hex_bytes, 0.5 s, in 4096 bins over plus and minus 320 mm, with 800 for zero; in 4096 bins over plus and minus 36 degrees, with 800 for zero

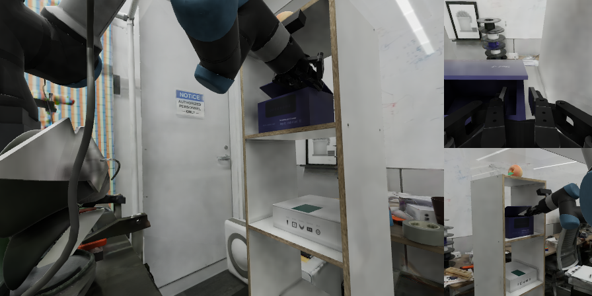R 243 -168 493, 74 40 53, 58 0 -81, 28. Camera -56, 0 -3 100, 100 4 0

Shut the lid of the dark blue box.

88D7EE63F7FF7DA7F9AA9
